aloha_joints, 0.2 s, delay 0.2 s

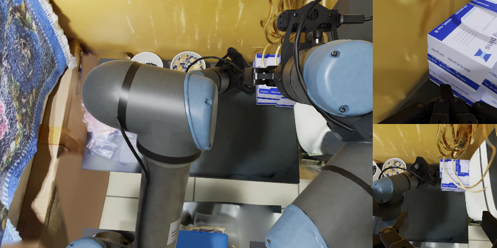R joints -41 -55 -111 -86 70 42, 371 -143 442, 46 0 -89, 4 -100 2, 88. L joints -100 -135 -118 25 60 28, 591 -138 21, 49 -59 -64, -76 -65 1, 0. Camera 69 -3 1028, 32 5 -95, 8 -100 -3
[-1.743, -2.354, -2.060, 0.442, 1.051, 0.480, 0.00, -0.721, -0.954, -1.930, -1.498, 1.222, 0.731, 1.00]

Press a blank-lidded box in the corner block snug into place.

[-1.749, -2.356, -2.054, 0.441, 1.054, 0.475, 0.00, -0.721, -0.954, -1.930, -1.498, 1.222, 0.731, 1.00]
